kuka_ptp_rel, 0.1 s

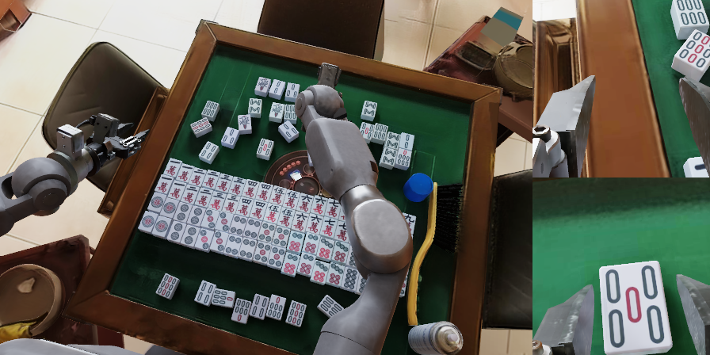R joints 23 78 -74 38 120 -27 30, 848 -118 23, 67 -1 -75, 0 -100 1, 44. L joints -21 -8 66 -121 -96 18 -29, 549 300 131, 81 -14 -57, -17 -99 0, 44. Camera 148 -132 992, 38 10 -92, 26 -96 0

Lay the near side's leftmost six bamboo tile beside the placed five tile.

R: PTP_REL {A1 1.34, A2 -6.16, A3 -0.23, A4 9.60, A5 -0.69, A6 0.49, A7 0.38}
R: GRIP(52.5)
L: GRIP(44.5)
